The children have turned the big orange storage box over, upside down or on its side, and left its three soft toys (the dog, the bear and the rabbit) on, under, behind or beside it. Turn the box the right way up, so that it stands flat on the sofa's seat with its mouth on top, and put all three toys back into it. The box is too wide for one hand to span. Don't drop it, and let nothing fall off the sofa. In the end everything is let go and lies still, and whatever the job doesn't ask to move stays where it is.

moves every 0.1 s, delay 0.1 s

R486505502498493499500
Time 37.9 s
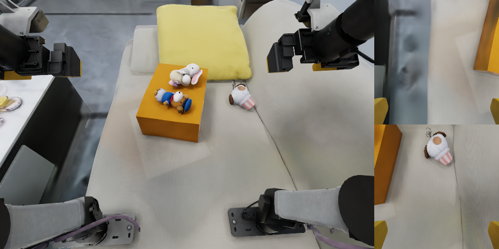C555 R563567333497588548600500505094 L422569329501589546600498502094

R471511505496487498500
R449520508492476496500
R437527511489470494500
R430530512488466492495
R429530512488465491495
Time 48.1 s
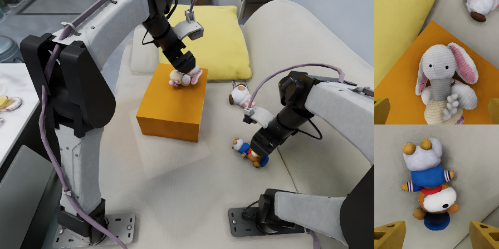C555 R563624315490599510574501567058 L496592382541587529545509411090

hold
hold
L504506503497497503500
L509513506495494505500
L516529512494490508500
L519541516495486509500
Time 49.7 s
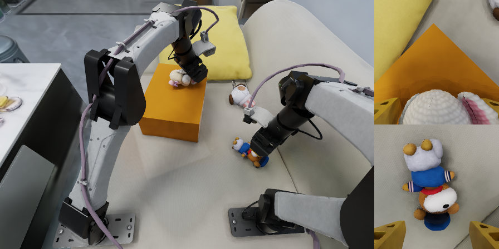C555 R563624315490599510574501567058 L505611388529592527553508416066

L496503501499498501490
L497503500499498501490
L498503500499499501490
L498502499499500500490
L499502500500500500490
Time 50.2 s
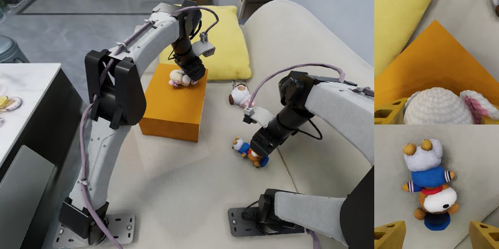C555 R563624315490599510574501567058 L504612388527592527555508417049

L500500500500500500490
L499488497502500499490
L497475496503500498490
L495463494505500497490
L494450492507499496490
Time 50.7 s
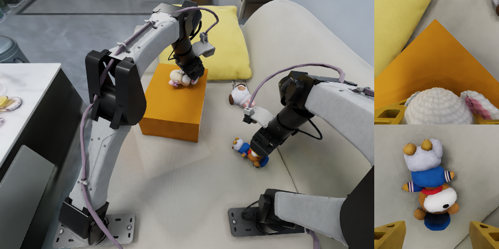C555 R563624315490599510574501567058 L504612388527593526555508417040

L495450495508499496495
L496455496508500496495
L497465498507500496495
L497471498505500497505
L497474498505500497500
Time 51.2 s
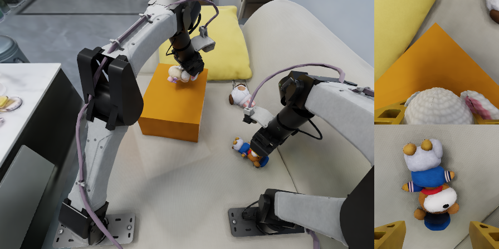C555 R563624315490599510574501567058 L504606387528591529555509417039

L497474498505500497500
L497476498504500498500
L498484499503500498500
L499496500
L500502501
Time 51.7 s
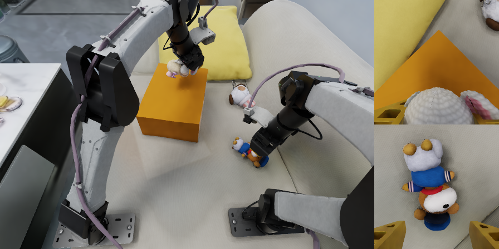C555 R563624315490599510574501567058 L503598387531589533555512418040

L500504499
L501504499
L501503499
hold
hold
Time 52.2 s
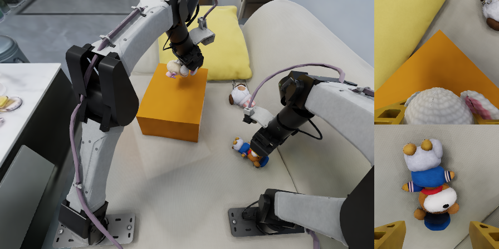C555 R563624315490599510574501567058 L503599387531589533555511417040

L494500492499497500500
L488500485498494500500
L473498468497487501500
L462494457497481501500
L451494447497476502500
L447494445498473502500
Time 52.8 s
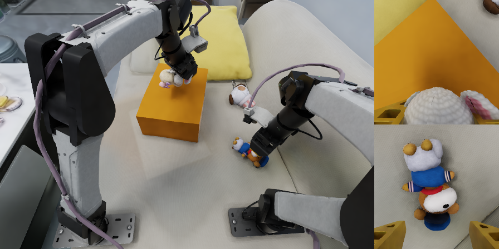C555 R563624315490599510574501567058 L495600374527591532564508423040

L444499443497470502500
L444502444497469502500
L444507445497468502500
L444510446498468503500
L446523447498467503500
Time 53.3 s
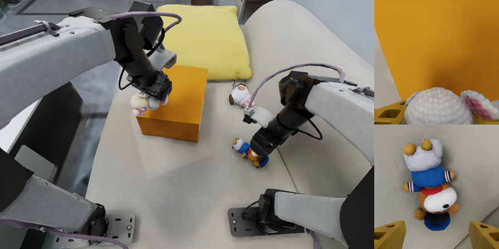C555 R563624315490599510574501567058 L470599343515592536587505451040

L448534449498467503500
L453549455498467504500
L456557461499467504500
L460564466500469504500
L462566468500470504500
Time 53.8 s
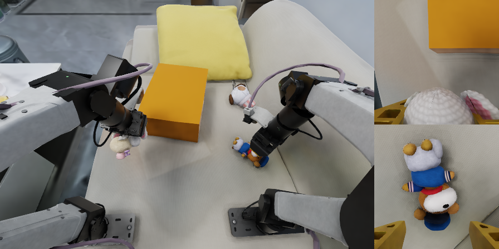C555 R563624315490599510574501567058 L453617321501592539599505486040

L473557480499478505500
L482549490499486505500
R497500504497507503500 L489537498499492505500
R493499508495514506500 L490534496496495505500
R488498516491524510495 L491523496496497505525
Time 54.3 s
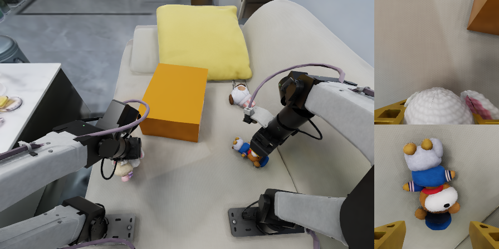C555 R562624315490599508576503565058 L449635316495591541600505503040

R482497522490531514495 L492514496496498505525
R478497525489537516490 L493508497497498505515
R475497525488539518490 L493507498497498505500
R473496525488540519490 L493492498497498505500
R473496525487541519491 L493478498497498505500
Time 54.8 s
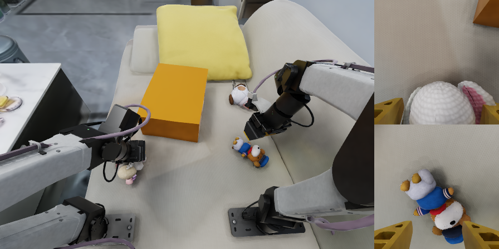C555 R556624323476597502594523523042 L447638314493592538600507503064

R472495524487541520490 L497453508499496501500
R472495525486541520491 L502432524503493497500
R471495525486541520490 L505436533499484489495
R471495526486541520492 L507450534493477481495
R472495526483540520492 L508467535488472476490
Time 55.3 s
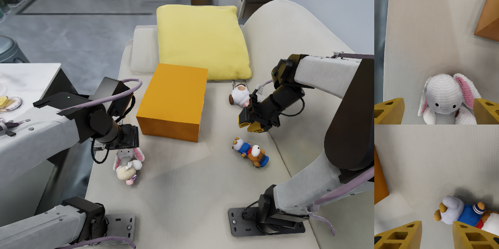C555 R547623330459591503588540475026 L446620316492595530599504514061

R472495526479538520495 L512473536486470473490
R473495527475535519494 L514478539485468473490
R473495526472533518500 L515482541484467473490
R473494525470532518495 L515488542483466474490
R473495523469531518500 L515492542483466475490
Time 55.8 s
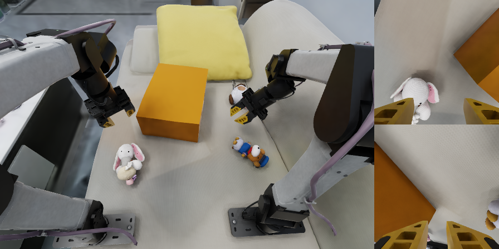C555 R537620341442581502553539425014 L450610329514599507580484558041

R473495524469531518495 L515495544482465476490
R473495524469530518500 L514496544481465476490
R473495523468530518500 L514499544480464476490
R473495523467530518500 L514500544480464476490
R473495522467530519500 L514504542479464477490
